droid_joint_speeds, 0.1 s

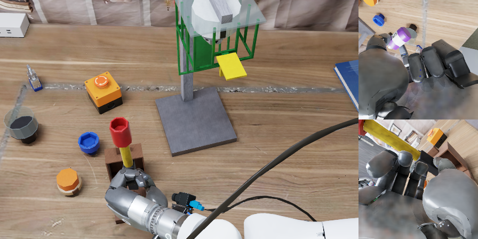R joints -4 -41 -102 -123 -135 7 29, 429 137 129, 97 16 -18, 15 -99 -7, 17, tips -44 -147 236, -46 -177 238, -11 -127 172, 11 -127 167, 23 -134 139. L joints 95 52 -46 -95 -8 -9 -40, 412 505 221, 10 -55 -83, 86 47 -21, 21, tips -70 149 219, -70 181 220, -32 148 127, -13 150 125, 2 166 111. Camera -5 -6 892, 60 6 -80, 7 -100 -2

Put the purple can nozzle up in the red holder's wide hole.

[0.00, 0.00, 0.00, 0.00, 0.00, 0.00, 0.00, 1.00, 0.000, 0.000, 0.000, 0.000, 0.000, 0.000, 0.000, 0.000, 0.000, 0.000, 0.000, 0.000, 0.000, 0.000, 0.000, -0.10, -0.02, -0.06, -0.02, -0.42, 0.00, -0.24, 0.97, 0.000, 0.000, 0.000, 0.000, 0.000, 0.000, 0.000, 0.000, 0.000, 0.000, 0.000, 0.000, 0.000, 0.000, 0.000]
